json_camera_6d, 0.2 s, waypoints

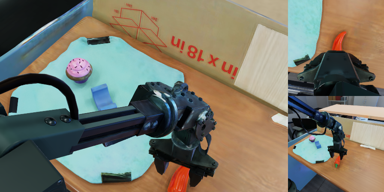R 54 113 569, 0 60 80, 92 31 -23, 44. Camera 576, 0 -59 -80
{"arm": {"position": [0.054, 0.113, 0.569], "rotation": [0.383, -0.739, 0.554, 0.924, 0.306, -0.231], "gripper": 0.044}}

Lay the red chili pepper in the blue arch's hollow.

{"arm": {"position": [0.056, 0.115, 0.569], "rotation": [0.399, -0.738, 0.545, 0.917, 0.322, -0.236], "gripper": 0.044}}
